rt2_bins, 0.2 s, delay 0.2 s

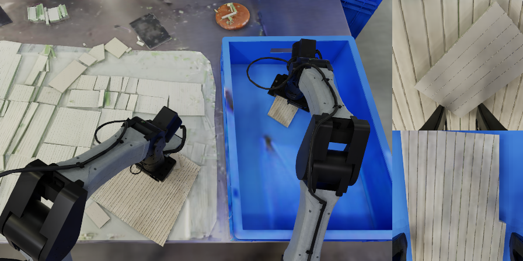R 526 -342 27, 26 -14 -95, -51 -86 -1, 85. L 295 66 24, -1 1 -100, -55 -83 0, 26. Camera 53 -40 810, 42 -1 -91, -2 -100 0

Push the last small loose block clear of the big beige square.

0 128 128 138 128 128 128 1 136 122 128 128 128 128 188
